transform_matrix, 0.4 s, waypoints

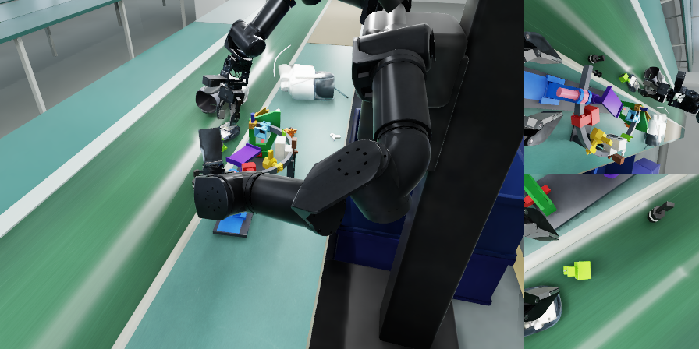R 519 -232 126, 17 23 -96, 84 -54 2, 62. L 364 239 207, 26 -82 -51, -94 -34 7, 64. Camera 52 989 788, 21 -79 -57, -97 -26 0
right matrix: 0.515 0.840 0.169 0.519 0.807 -0.542 0.234 -0.232 0.288 0.016 -0.957 0.126; gripper: 0.062
left matrix: 0.233 -0.938 0.256 0.364 -0.462 -0.339 -0.820 0.239 0.856 0.072 -0.512 0.207; gripper: 0.064

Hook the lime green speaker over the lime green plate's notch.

right matrix: 0.499 0.857 0.126 0.547 0.834 -0.515 0.198 -0.221 0.235 0.006 -0.972 0.080
left matrix: 0.210 -0.943 0.259 0.359 -0.513 -0.332 -0.791 0.301 0.832 0.033 -0.554 0.201
